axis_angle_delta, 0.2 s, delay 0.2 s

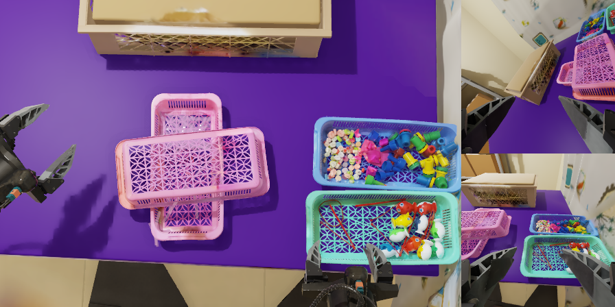R 255 -209 142, 80 11 -59, 13 -99 -1, 79. L 377 291 200, 81 -47 -36, -58 -49 -65, 79. Camera 133 -36 1343, 21 3 -98, 15 -99 0

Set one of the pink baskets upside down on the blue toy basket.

left position: -2.7 -0.6 -2.7; rotation: 0.55 -0.48 -0.68 17.1
